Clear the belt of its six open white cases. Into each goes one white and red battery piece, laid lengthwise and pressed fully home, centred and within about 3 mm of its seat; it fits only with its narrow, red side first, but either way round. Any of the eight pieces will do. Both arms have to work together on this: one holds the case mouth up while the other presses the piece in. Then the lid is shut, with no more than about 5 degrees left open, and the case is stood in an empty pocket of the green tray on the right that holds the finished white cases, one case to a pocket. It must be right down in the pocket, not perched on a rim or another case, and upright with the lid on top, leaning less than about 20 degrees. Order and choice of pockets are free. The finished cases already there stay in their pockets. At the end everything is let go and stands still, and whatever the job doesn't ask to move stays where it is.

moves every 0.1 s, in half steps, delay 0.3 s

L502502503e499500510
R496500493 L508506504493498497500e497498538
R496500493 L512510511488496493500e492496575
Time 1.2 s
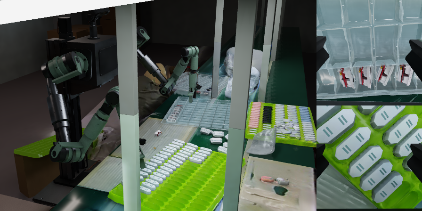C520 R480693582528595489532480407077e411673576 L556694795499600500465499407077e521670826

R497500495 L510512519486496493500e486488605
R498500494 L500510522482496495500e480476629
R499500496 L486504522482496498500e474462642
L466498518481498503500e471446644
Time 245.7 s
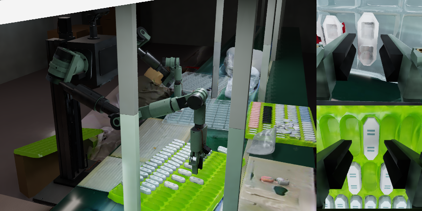C520 R540695577500600501448500415034e469637590 L534705796506597523474524407027e528657844

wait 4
L500502500
L501504502
L501506502
L500504500
hold
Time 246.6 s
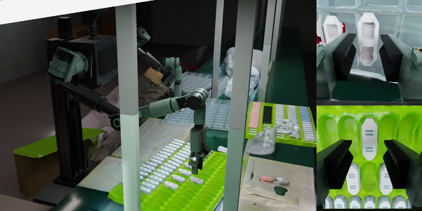C520 R540695577500600501448500415034e470637591 L534706796506597523473524407027e528657844

hold
hold
L499498498
hold
L500496500
L499496498
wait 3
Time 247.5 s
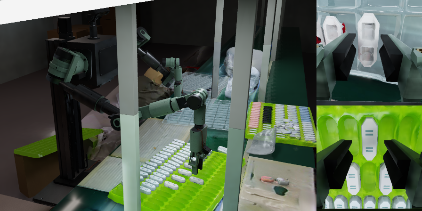C520 R540695577500600501448500415034e470637591 L534706796506597523473524407027e528658845

hold
L500502500
L500504500
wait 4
L500498500
L502496499
L501498497
hold
hold
hold
L499498503
L501498504
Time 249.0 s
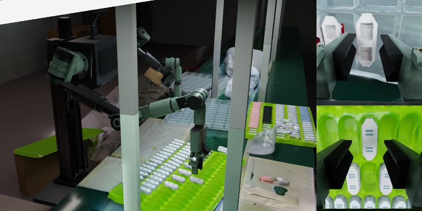C520 R540695577500600501448500415034e470637591 L534706796506597523473524407027e528658844

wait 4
L500504500
L500508500
L500504500
hold
hold
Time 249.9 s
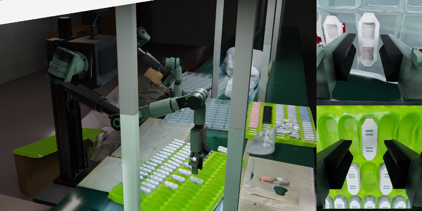C520 R540695577500600501448500415034e470637591 L534706796506597523474524407027e528658844

hold
L500500500500500500495
L500500500500500500495
L500500500500500500491
L500500500500500500492
L500500500500500500495
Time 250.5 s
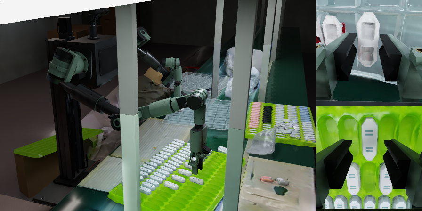C520 R540695577500600501448500415034e470637591 L534706796506597524474524407024e528658845

L500500500500500500495
L500500500500500500506
hold
hold
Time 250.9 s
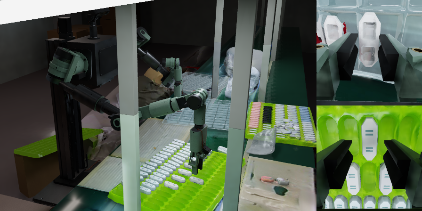C520 R540695577500600501448500415034e470637591 L534706796506597524474524407022e528658845

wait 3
L499496498500500500490
L499490498
L499484498
L502480499
L502488499499500498504
hold
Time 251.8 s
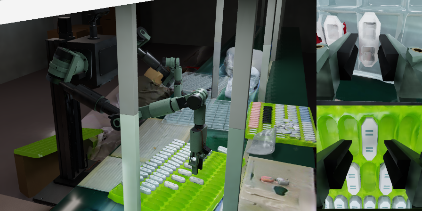C520 R540695577500600501448500415034e470637591 L533704796505597524473524407022e528657844

L500500500500500500490
hold
L500500500500498500504
hold
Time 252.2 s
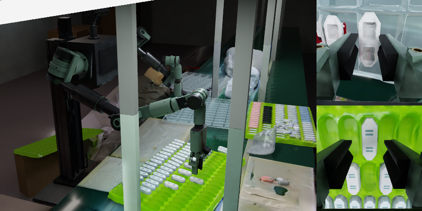C520 R540695577500600501448500415034e470637591 L534703795506597523473524407022e529657843

L501500502500500500490
hold
L500500500500500500504
hold
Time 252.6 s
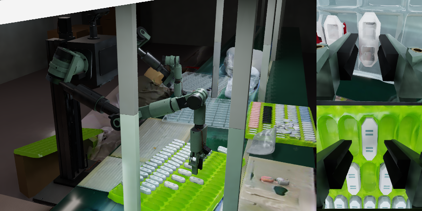C520 R540695577500600501448500415034e470637591 L533703795506597523473524407022e529657843

L500506500500500500490
L499512503
L499512503501498502504
L499512503
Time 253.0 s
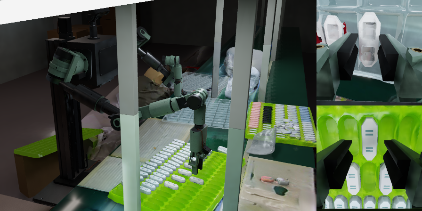C520 R540695577500600501448500415034e470637591 L534703796506597523473524407022e529657843

L501510502500500500490
L500508500
L500504500500500500514
hold
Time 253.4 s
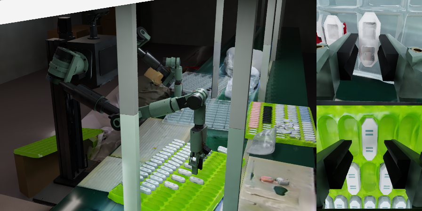C520 R540695577500600501448500415034e470637591 L534705796505597524474524406022e528658844

hold
L498500501500500500494
L500500500500500500491
L500500500500500500493
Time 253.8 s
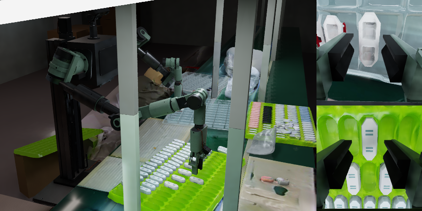C520 R540695577500600501448500415034e470637591 L534706796506597523475524406033e528658845

hold
hold
hold
hold
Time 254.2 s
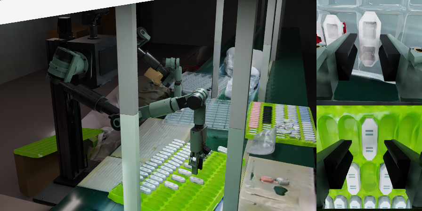C520 R540695577500600501448500415034e470637591 L534706796506597524474524406024e528658845

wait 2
L499494498
L501490497
L501484497
L500478500
L500482500
L500486500501502497500
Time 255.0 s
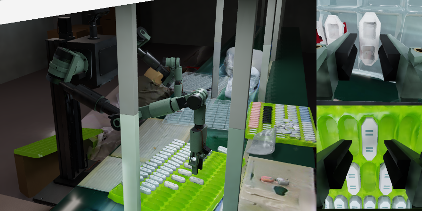C520 R540695577500600501448500415034e470637591 L534704796506597524475524406024e529657844

L500496500
L502504499
L500504500
hold
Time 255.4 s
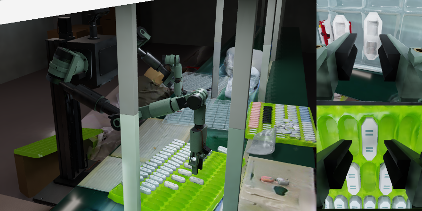C520 R540695577500600501448500415034e470637591 L534701796507597524474525407024e530657842

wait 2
L502502499500500500509
L502502499499498503509
L500502500499498503496
L502504499500500500494
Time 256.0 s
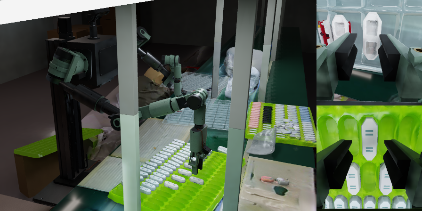C520 R540695577500600501448500415034e470637591 L534702796507597524474525407026e529657842

L502504499500500500495
hold
hold
hold
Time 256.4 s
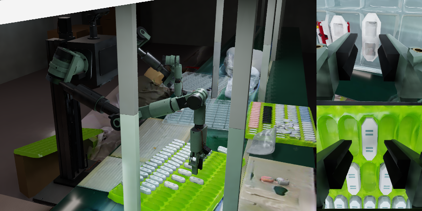C520 R540695577500600501448500415034e470637591 L534702796506597524474524406023e529657843

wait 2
L500500500500500500513
L500500500500500500513
hold
L500498500500498500494
L500500500500498500493
